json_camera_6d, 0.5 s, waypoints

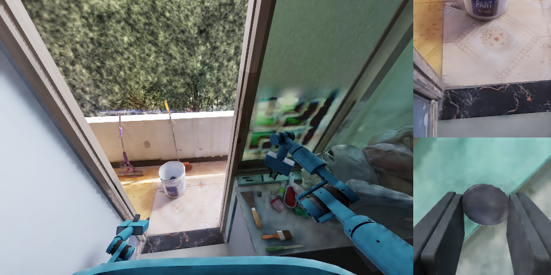R 408 239 864, 0 82 57, 73 38 -56, 21. L -420 535 914, -2 18 98, 100 0 2, 72. Base. Camera 742, -1 -82 -57
{"right": {"position": [0.408, 0.239, 0.864], "rotation": [0.681, -0.417, 0.602, 0.732, 0.382, -0.564], "gripper": 0.021}, "left": {"position": [-0.420, 0.535, 0.914], "rotation": [-0.006, -0.983, 0.184, 1.000, -0.003, 0.020], "gripper": 0.072}, "base": [0.000, 0.000, 0.000]}

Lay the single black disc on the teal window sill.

{"right": {"position": [0.417, 0.242, 0.884], "rotation": [0.654, -0.431, 0.622, 0.757, 0.368, -0.540], "gripper": 0.017}, "left": {"position": [-0.420, 0.535, 0.914], "rotation": [-0.006, -0.983, 0.184, 1.000, -0.002, 0.021], "gripper": 0.072}, "base": [0.000, 0.000, 0.000]}
